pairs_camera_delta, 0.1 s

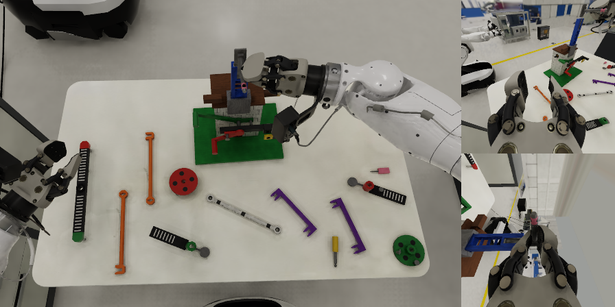R 30 -158 653, -98 -16 8, -1 -43 -90, 9. L -319 -2 671, 54 -76 36, 84 50 -21, 41. Camera 897, 0 -39 -92

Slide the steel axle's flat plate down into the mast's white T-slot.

R: position x=+0 y=+3 z=+7 rotation rx=-0.4 ry=+0.4 rz=+0.0 grip=-9 | L: position x=+0 y=+0 z=+0 grip=-1
